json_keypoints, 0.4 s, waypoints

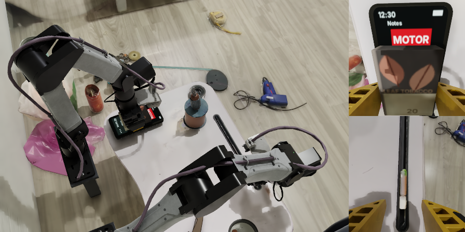R 469 -66 310, 0 55 -84, 100 4 2, 46. L 199 242 298, 8 0 -100, 2 -100 0, 63. Camera 73 -411 1346, 20 49 -85, 92 -38 0
{"right": {"points": [469.2, -131.9, 410.1, 435.7, -67.3, 309.1, 502.0, -64.9, 310.4]}, "left": {"points": [190.1, 241.3, 417.3, 200.5, 200.2, 297.5, 198.4, 283.5, 297.8]}}

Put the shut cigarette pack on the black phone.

{"right": {"points": [468.4, -131.8, 383.9, 433.4, -67.5, 283.3, 498.9, -65.6, 283.0]}, "left": {"points": [192.8, 239.0, 412.7, 200.1, 181.7, 293.1, 197.2, 295.6, 292.6]}}
